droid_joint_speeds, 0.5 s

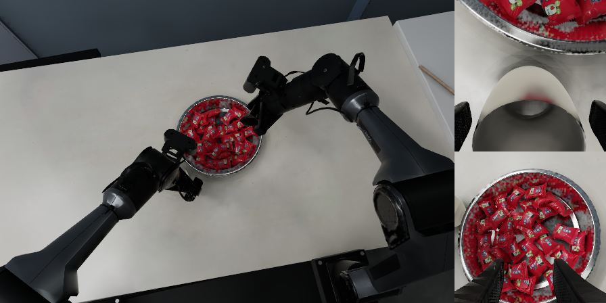R joints 2 108 -78 45 60 -73, 397 -143 150, 17 59 -79, 81 -54 -23, 41. L joints -38 108 -74 7 56 -9, 297 63 45, 6 -5 -100, -62 -79 0, 100. Camera 115 -43 760, 31 -5 -95, -18 -98 -1

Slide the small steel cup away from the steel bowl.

[0.00, 0.00, 0.00, 0.00, 0.00, 0.00, 0.60, 0.01, 0.01, -0.01, -0.01, 0.01, 0.01, 0.12]
